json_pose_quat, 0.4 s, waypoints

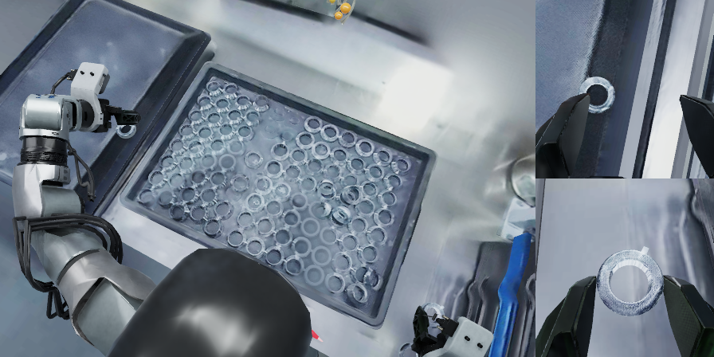R 217 -280 53, 72 10 -69, 1 -99 -12, 43. L 257 434 95, 54 1 -84, 26 -95 15, 66. Camera 102 -3 710, 28 16 -94, 50 -87 0
{"right": {"position": [0.217, -0.280, 0.053], "rotation": [0.060, -0.919, 0.018, -0.389], "gripper": 0.043}, "left": {"position": [0.257, 0.434, 0.095], "rotation": [0.037, 0.949, 0.148, 0.278], "gripper": 0.066}}

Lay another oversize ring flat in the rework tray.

{"right": {"position": [0.264, -0.217, 0.095], "rotation": [0.244, -0.893, 0.008, -0.378], "gripper": 0.026}, "left": {"position": [0.290, 0.366, 0.122], "rotation": [0.182, 0.893, 0.021, 0.410]}}
